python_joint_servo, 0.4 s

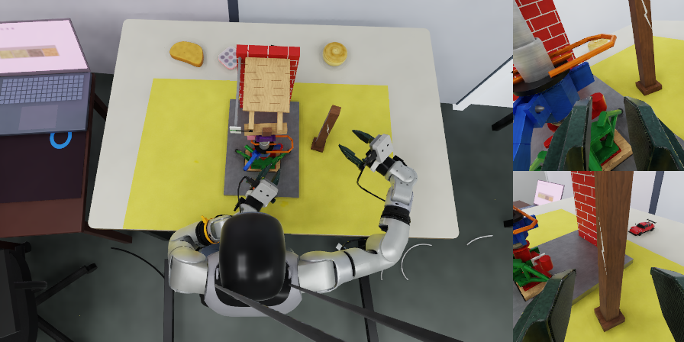R joints -28 -71 7 31 61 4 63, 347 -260 172, 68 71 -16, 72 -69 0, 54. L joints -33 19 -53 -41 -24 50 43, 275 -58 135, 87 -49 -9, -50 -82 -27, 23. Camera -5 0 1024, 30 -1 -96, 0 -100 1
right.servo_j([-0.483, -1.243, 0.115, 0.542, 1.071, 0.067, 1.105])
right.gripper.move(0.054)
left.servo_j([-0.578, 0.328, -0.928, -0.717, -0.411, 0.866, 0.752])
left.gripper.move(0.023)

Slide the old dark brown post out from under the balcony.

right.servo_j([-0.430, -1.276, 0.074, 0.561, 1.102, 0.053, 1.150])
right.gripper.move(0.055)
left.gripper.move(0.024)
